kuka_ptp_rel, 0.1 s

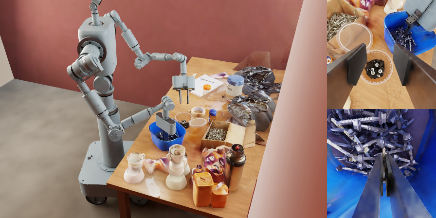R joints 121 -76 -114 -84 25 108 -22, 387 -268 43, 0 0 -100, 69 -72 0, 3. L joints -120 -96 132 -81 -47 72 33, 511 -52 198, 3 -72 -70, -98 -16 12, 43. Base. Camera 409 -1744 1294, -2 83 -56, 100 2 0

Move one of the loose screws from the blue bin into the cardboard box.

R: PTP_REL {A1 0.48, A2 -0.32, A3 -0.11, A4 0.84, A5 -0.10, A6 -0.30, A7 -0.14}
R: GRIP(0.0)
L: GRIP(42.2)
